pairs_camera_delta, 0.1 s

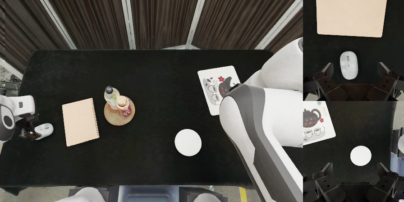R 254 48 573, -3 39 92, -7 92 -39, 85. L -473 101 733, 1 38 93, 34 87 -35, 85. Camera 854, 0 -37 -93

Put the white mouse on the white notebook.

L: position x=-26 y=+9 z=+21 rotation rx=+0.4 ry=-1.4 rz=-2.1
